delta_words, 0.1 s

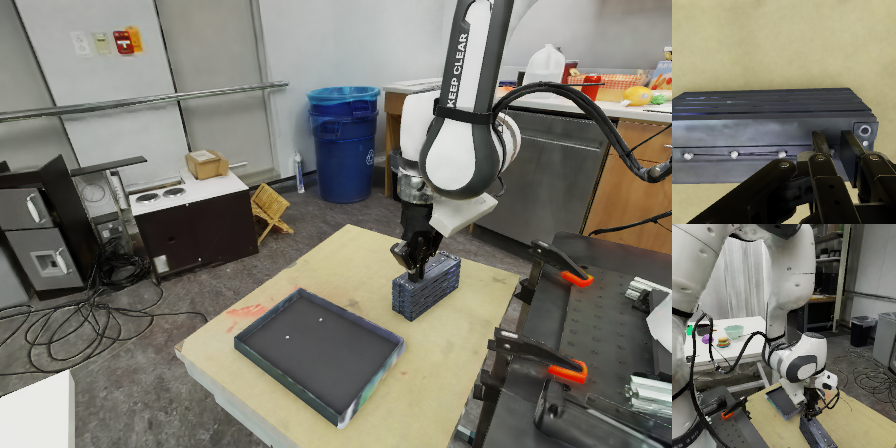R 142 418 565, 0 100 -1, -78 -1 -63, 16. Camera 398, -2 47 88, 100 4 0

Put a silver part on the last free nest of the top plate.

R up 5 away 1 tipaway 0 open 1
